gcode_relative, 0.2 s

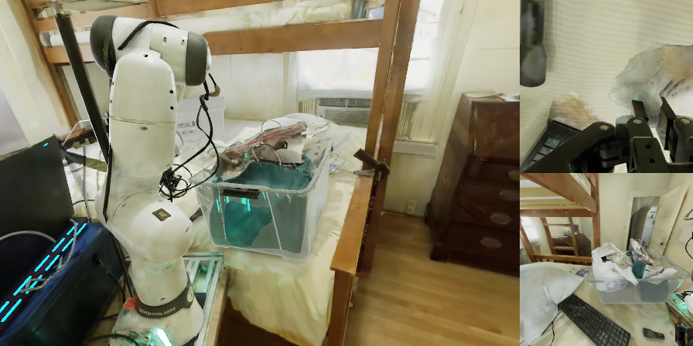R 512 171 118, 31 -3 -95, 23 97 5, 9. Camera -405 -271 657, 89 7 -46, 5 -100 -6

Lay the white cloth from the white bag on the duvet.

G91 G1 X0.2 Y0.4 Z0.2 A0.2 B-0.3 C-0.5 S0.0
